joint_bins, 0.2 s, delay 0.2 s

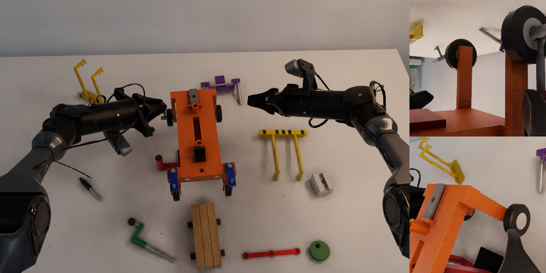R joints 3 123 -95 77 54 -52, 529 -109 148, 43 77 -47, 38 -62 -68, 31. L joints -5 124 -91 -82 48 -71, 538 116 123, 50 -75 -43, 83 56 -1, 12. Camera 15 26 813, 54 -2 -84, -3 -100 0

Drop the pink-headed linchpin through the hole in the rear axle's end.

128 128 128 128 128 128 78 127 128 129 128 127 128 0
